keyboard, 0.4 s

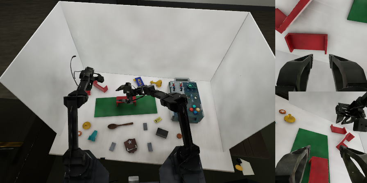R -137 907 600, -92 40 7, -8 -35 93, 65. L -393 974 712, -34 94 0, 21 7 -97, 32. Camera 1059, 0 82 57, 100 -1 0

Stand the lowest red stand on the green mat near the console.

L> a1 f14 s6 k2 x1
